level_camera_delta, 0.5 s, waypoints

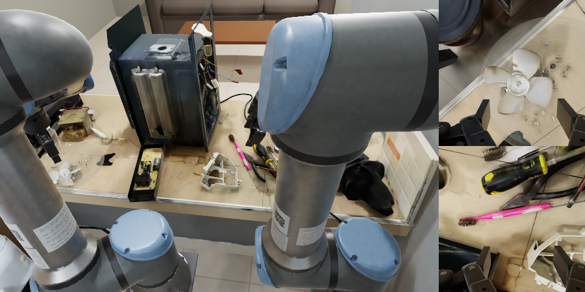R 51 619 752, -32 92 20, -1 21 -98, 67. L -569 632 720, -1 100 0, -64 -1 77, 70. Camera 746, -4 66 75, 100 7 0

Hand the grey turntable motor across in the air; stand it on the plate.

R551508522534407478499
